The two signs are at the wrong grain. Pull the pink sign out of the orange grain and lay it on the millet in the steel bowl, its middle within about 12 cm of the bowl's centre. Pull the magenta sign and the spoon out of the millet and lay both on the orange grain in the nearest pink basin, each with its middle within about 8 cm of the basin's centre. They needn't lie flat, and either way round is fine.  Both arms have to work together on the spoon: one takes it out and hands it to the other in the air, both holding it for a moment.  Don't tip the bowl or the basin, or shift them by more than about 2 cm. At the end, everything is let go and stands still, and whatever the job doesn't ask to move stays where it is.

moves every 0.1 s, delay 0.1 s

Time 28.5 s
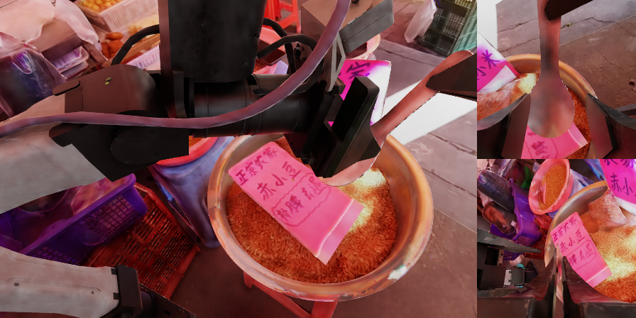C552 R540556312447531579568571518004 L521563302591535523526496404062

L497492501503500501500
L497493501503500501500
L498493501
L498495500
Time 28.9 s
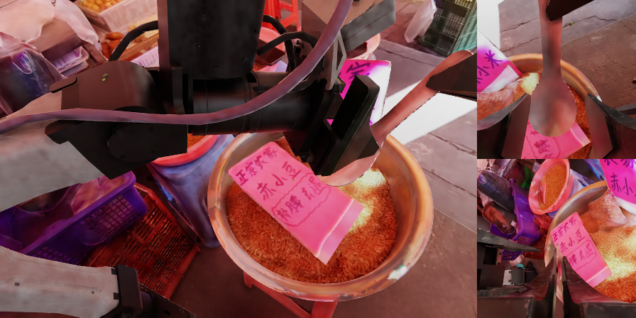C552 R540556312447531579568571518004 L520562302590536524526499403062

L499498500
hold
hold
hold
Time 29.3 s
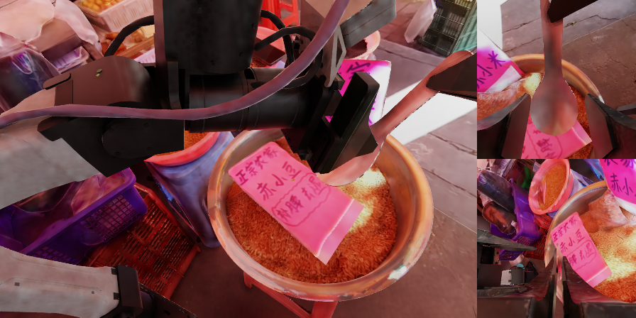C552 R540556312447531579568571518004 L520562302590536524526500403062

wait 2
L506501502
L512503504
L523507508
L533511512
L536509514
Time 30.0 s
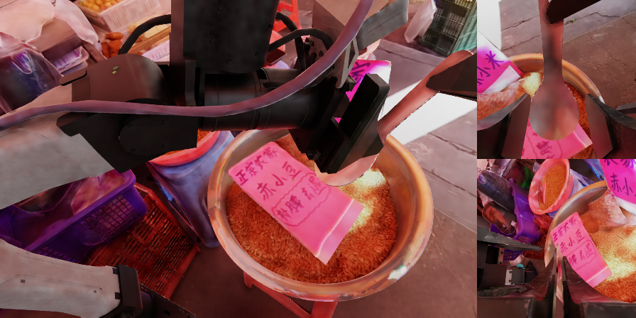C552 R540556312447531579568571518004 L523564303589539523526499403062

L536505514501499496500
L529498511502499494500
L523493509502499494500
L515490506502499494500
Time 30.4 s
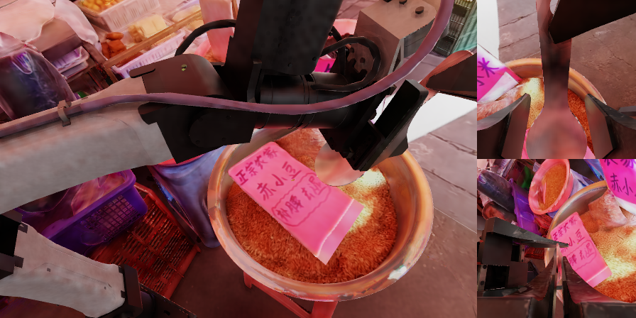C552 R540556312447531579568571518004 L532570307588541523526499403062

L511490505501499494500
L508491504501499495500
L507493503501499495500
L507493503500499496460
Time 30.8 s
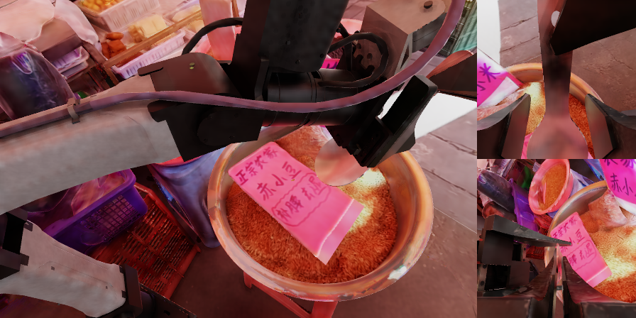C552 R540556312447531579568571518004 L533569307589540524526500403062

L507494503500500496460
L506496502500500497460
L505496502500500497472
L504496502500500497472
